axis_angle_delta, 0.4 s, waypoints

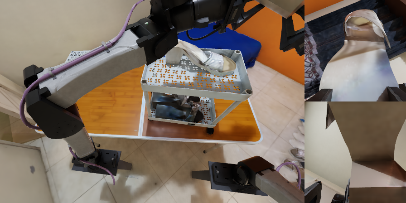R 239 -198 544, 85 44 29, 40 -18 -90, 87. L 276 -169 530, 12 -96 25, -37 19 91, 41. Camera -28 11 620, 50 10 -86, 11 -99 -5

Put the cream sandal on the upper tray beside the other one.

right position: 0.3 0.1 -0.9; rotation: -0.35 0.94 0.00 2.1; gripper: 9.0
left position: -0.1 0.2 0.7; rotation: -0.80 -0.61 0.01 2.0; gripper: 0.0
